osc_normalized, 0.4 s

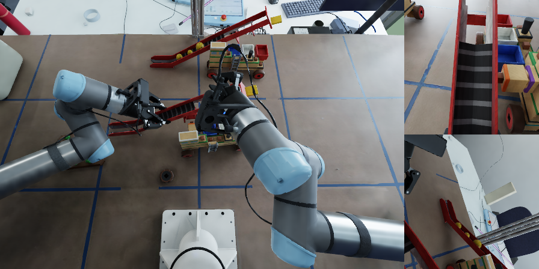R 468 -53 301, 86 28 -42, 49 -31 81, 25. L 460 115 112, 7 -67 -74, -100 -10 0, 50. Camera 184 -5 699, 32 -2 -95, -3 -100 1

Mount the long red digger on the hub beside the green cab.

[-0.017, -0.095, 0.158, -0.005, -0.001, 0.000, -0.46, 0.000, 0.000, 0.000, 0.000, 0.000, 0.000, 0.79]
